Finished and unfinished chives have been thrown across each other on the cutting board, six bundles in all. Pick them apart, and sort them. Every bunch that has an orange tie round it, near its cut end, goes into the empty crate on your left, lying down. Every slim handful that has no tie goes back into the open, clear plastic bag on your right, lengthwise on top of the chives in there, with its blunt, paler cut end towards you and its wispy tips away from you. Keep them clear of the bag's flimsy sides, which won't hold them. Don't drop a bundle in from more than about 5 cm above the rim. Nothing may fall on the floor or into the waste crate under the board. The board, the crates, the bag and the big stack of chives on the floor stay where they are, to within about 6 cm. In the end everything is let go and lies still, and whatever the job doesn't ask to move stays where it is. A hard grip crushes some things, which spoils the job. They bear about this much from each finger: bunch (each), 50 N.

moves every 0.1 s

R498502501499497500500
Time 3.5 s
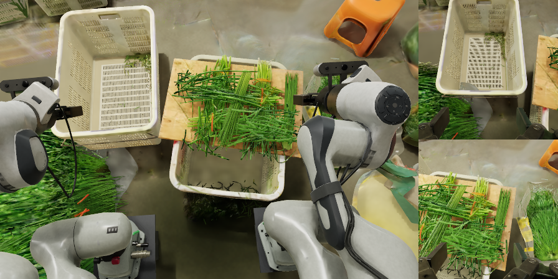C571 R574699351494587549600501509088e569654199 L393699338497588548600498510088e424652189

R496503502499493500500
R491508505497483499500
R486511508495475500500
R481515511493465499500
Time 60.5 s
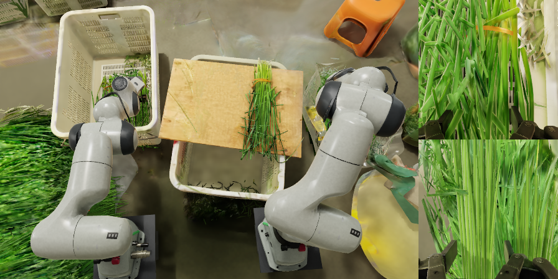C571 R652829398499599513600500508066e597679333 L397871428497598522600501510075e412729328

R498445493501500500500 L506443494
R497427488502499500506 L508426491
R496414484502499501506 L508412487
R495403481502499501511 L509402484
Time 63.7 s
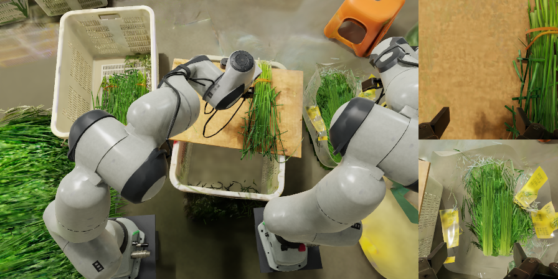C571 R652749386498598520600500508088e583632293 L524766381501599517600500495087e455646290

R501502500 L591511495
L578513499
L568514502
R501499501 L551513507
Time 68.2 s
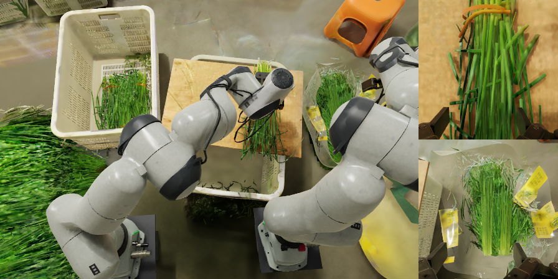C571 R653750386498598520600500508088e583632293 L552784379500599517600501493087e471667296

L513537513
L513529512
L513521511
L512516510
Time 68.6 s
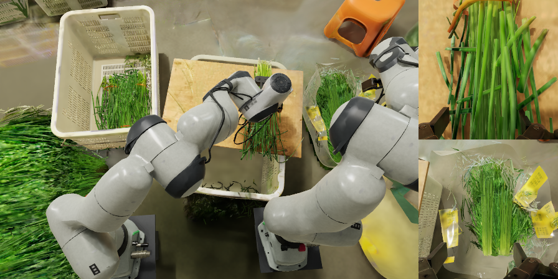C571 R653750386498598520600500508088e583632293 L552792380500599517600502493087e473673297

L511511510
L510508509
L509507508
L509506508
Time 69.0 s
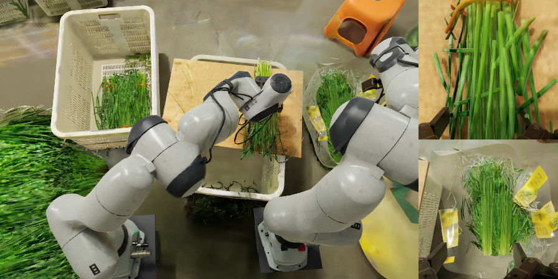C571 R653750386498598520600500508088e583632293 L553792380500599517600501493087e474674298

L509507507
L508507507
L508506507
L508503506
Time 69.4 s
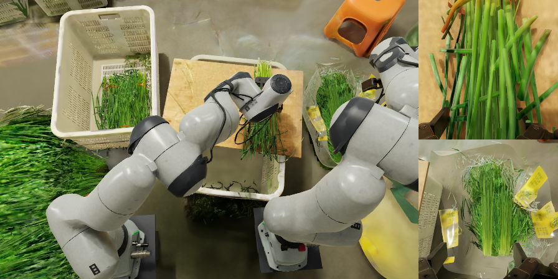C571 R653750386498598520600500508088e583632293 L553795381500599517600501494087e474676298

L507498505
L505495503
L502494500
L499495499
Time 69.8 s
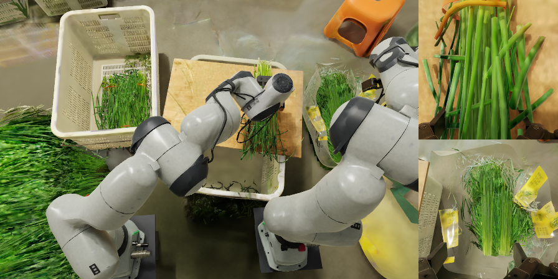C571 R653750386498598520600500508088e583632293 L555795383500598518600501494087e475678299

L498497498
L497499497
L497499497
L498499497
L498499497
L498499498
L498499498
L498499498
L498499498
L498499498
